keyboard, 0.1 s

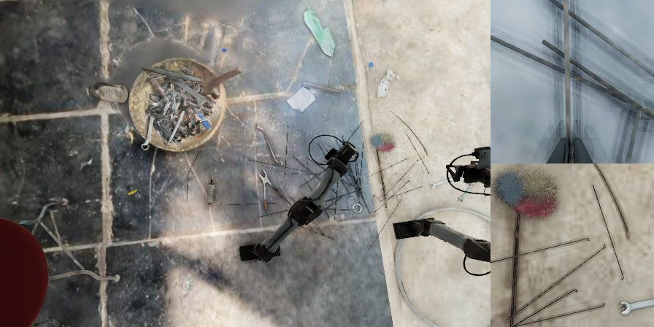R 877 1027 140, -5 87 49, 99 -2 15, 98. L 481 1324 232, 31 87 37, 76 1 -64, 3. Camera 1343, 0 99 14, 100 0 0

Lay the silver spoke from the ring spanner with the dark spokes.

L> x3
